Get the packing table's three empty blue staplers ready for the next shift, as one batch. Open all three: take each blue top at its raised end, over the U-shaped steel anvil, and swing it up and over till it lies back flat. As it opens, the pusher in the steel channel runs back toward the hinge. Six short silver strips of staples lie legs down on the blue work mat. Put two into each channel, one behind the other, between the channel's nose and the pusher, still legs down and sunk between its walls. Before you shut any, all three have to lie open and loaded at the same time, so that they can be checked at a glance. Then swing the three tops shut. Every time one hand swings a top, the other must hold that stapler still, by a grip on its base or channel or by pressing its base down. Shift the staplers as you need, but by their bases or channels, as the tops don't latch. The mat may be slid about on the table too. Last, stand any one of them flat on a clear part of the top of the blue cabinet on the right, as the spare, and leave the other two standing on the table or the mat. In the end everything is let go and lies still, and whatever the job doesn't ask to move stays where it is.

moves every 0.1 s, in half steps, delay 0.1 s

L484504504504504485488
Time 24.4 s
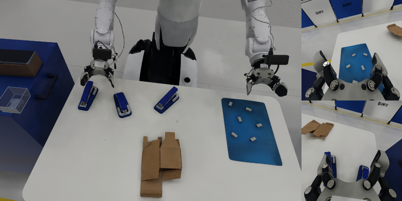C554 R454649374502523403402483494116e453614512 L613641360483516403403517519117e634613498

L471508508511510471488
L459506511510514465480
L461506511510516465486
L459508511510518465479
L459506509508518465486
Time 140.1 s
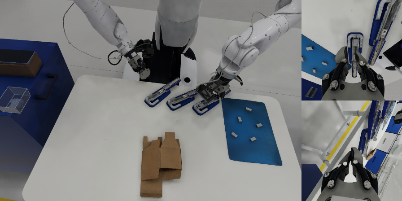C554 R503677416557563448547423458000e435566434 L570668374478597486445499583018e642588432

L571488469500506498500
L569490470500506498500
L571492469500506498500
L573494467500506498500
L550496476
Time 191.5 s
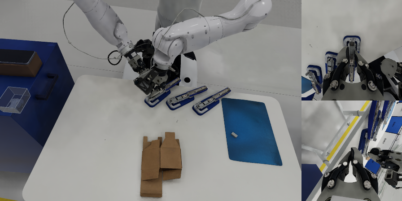C554 R503677416557563448547423458000e435566434 L509672387481596481431501572010e595590419

L497492492
L495490495
L495490495
L495490495
L498494496
L498496498
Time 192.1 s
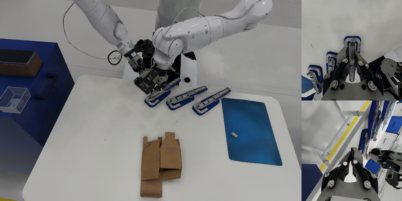C554 R503677416557563448547423458000e435566434 L509671386481596481431501572010e595590419

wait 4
L500502498500502500491
L498504498500504500491
L500506498
L498508500
L498510502
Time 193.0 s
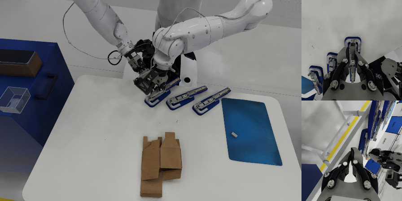C554 R503677416557563448547423458000e435566434 L509671385480596480432501573010e595590419

L498512504
L498512504
L498512504
L500512504
L500512504
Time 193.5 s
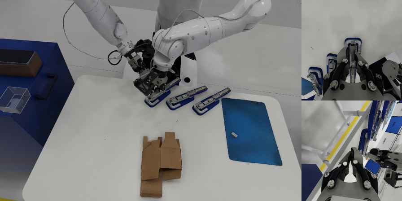C554 R503677416557563448547423458000e435566434 L509672385480596480432501573010e594590419

L501510506
L501510506
L501508506
L501508506
L501508506
L501508506
L501506506
L500504504
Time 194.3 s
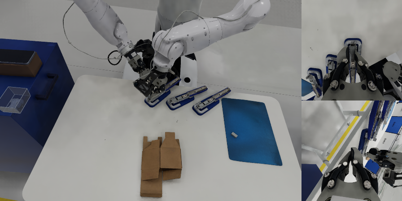C554 R503677416557563448547423458000e435566434 L509674385480596480432501573010e594591419

hold
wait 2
L500496502
L500492502
L500490500
L502488496
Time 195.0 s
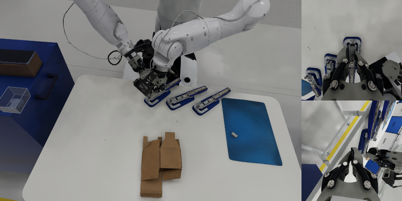C554 R503677416557563448547423458000e435566434 L509674387480596481432501574010e594591419

L501486494
L499486494
L499490492
L499492492
L499492490
